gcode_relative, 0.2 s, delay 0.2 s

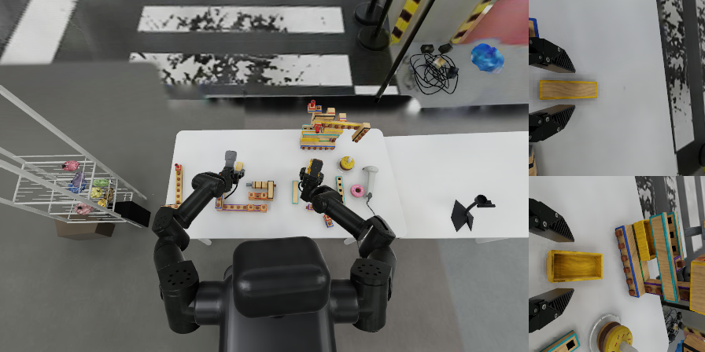R 571 -228 64, 67 -23 -71, -33 -94 -1, 69. L 595 166 44, 57 -11 -81, -19 -98 0, 49. Camera 47 22 1337, 37 0 -93, -2 -100 -1

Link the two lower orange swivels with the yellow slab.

T1 G91 G1 X0.0 Y0.0 Z0.0 A0.0 B0.0 C0.0 S69.6
T2 G91 G1 X0.4 Y0.0 Z-0.4 A0.0 B0.0 C0.0 S49.4
